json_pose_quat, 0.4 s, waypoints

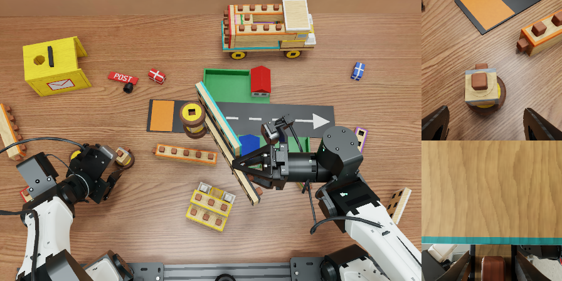R 200 -18 251, 6 99 -8, -6 -8 -100, 31. L 261 275 76, 61 -43 -66, -62 -78 -7, 61. Camera 18 44 908, 34 -2 -94, -3 -100 1
{"right": {"position": [0.200, -0.018, 0.251], "rotation": [0.677, -0.735, 0.039, -0.002], "gripper": 0.031}, "left": {"position": [0.261, 0.275, 0.076], "rotation": [0.105, 0.855, -0.316, 0.398], "gripper": 0.061}}

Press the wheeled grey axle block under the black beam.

{"right": {"gripper": 0.017}, "left": {"position": [0.267, 0.279, 0.063], "rotation": [0.115, 0.882, -0.274, 0.366]}}
